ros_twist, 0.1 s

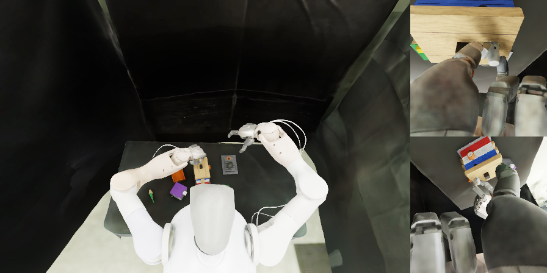R 532 -170 312, -7 27 -96, -85 -52 -8, 95, tips -62 -44 199, -62 -159 197, -22 -78 97, -3 -80 91, 16 -86 80. L 510 48 150, 13 -8 -99, 80 -58 15, 13, tips -40 85 192, -40 107 193, -25 78 97, -3 80 93, 15 86 83. Camera -113 10 1352, 56 0 -83, 0 -100 -1

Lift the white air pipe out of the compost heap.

right_twist: {linear: {x: 0.000, y: 0.000, z: 0.000}, angular: {x: 0.00, y: 0.00, z: 0.00}}
right_gripper: {position: 0.095}
right_thumb: {thumb_x: 0.000, thumb_y: 0.000, thumb_z: 0.000}
right_index: {index_x: 0.000, index_y: 0.000, index_z: 0.000}
right_middle: {middle_x: 0.000, middle_y: 0.000, middle_z: 0.000}
right_ring: {ring_x: 0.000, ring_y: 0.000, ring_z: 0.000}
right_little: {little_x: 0.000, little_y: 0.000, little_z: 0.000}
left_twist: {linear: {x: 0.001, y: 0.000, z: 0.022}, angular: {x: 0.00, y: 0.00, z: 0.00}}
left_gripper: {position: 0.000}
left_thumb: {thumb_x: 0.000, thumb_y: 0.000, thumb_z: 0.000}
left_index: {index_x: 0.000, index_y: 0.000, index_z: 0.000}
left_middle: {middle_x: 0.000, middle_y: 0.000, middle_z: 0.000}
left_ring: {ring_x: 0.000, ring_y: 0.000, ring_z: 0.000}
left_little: {little_x: 0.000, little_y: 0.000, little_z: 0.000}
